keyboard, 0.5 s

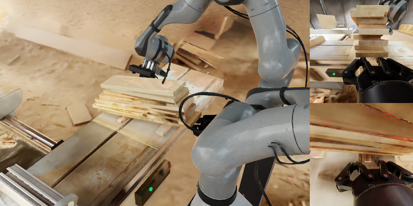R -83 852 1145, -33 78 -53, -85 1 53, 56. L 147 773 919, -81 24 53, 55 0 84, 39. Camera 866, 0 59 81, 100 0 0

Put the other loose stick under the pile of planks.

R> d55 r39 w45 z32 L> d4 f20 s2 x1
